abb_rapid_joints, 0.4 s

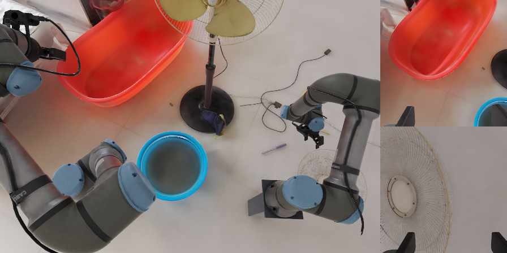R joints -105 -159 -100 -35 67 -128, 390 -767 130, -46 -25 -85, 76 40 -52, 88. L joints -45 -53 -110 -86 71 42, 373 474 884, 50 0 -87, -2 -100 -1, 88. Camera -158 -13 1544, 41 1 -91, 4 -100 1
T_ROB_R: MoveAbsJ [-105.1,-158.9,-99.7,-35.3,67.2,-128.5], vmax, fine, tool0;
T_ROB_R: g_MoveTo 87.6;
T_ROB_L: MoveAbsJ [-45.4,-52.8,-109.9,-85.5,71.2,41.6], vmax, fine, tool0;
T_ROB_L: g_MoveTo 87.6;

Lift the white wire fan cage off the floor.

T_ROB_R: MoveAbsJ [-105.2,-159.6,-99.7,-34.8,66.8,-129.0], vmax, fine, tool0;
